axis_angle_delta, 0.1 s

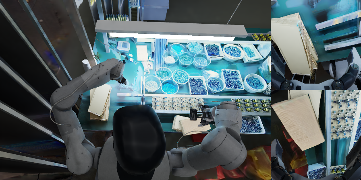R 292 -408 224, 26 25 -93, 97 -7 25, 126. L 517 133 252, 25 2 -97, -28 -96 -10, 126. Camera -88 0 1198, 50 1 -87, 4 -100 2

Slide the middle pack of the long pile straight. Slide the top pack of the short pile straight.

right position: 0.0 0.0 0.0
left position: 1.8 2.9 -0.7; rotation: 0.51 -0.40 -0.76 12.6
